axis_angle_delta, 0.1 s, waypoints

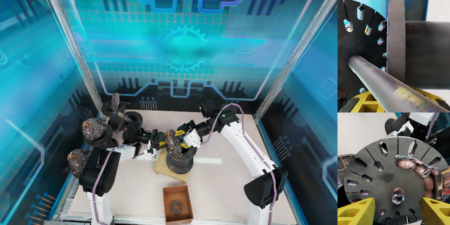R 343 5 288, -10 81 -58, 52 54 67, 44. L 367 54 226, -12 -99 0, 0 0 -100, 13. Camera -59 43 895, 68 3 -73, 5 -100 1

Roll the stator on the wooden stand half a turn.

right position: 0.0 0.6 -0.5; rotation: 0.01 -0.81 0.58 3.0; gripper: 4.3
left position: -0.3 0.1 -0.2; rotation: 0.09 0.65 -0.75 1.5; gripper: 0.0
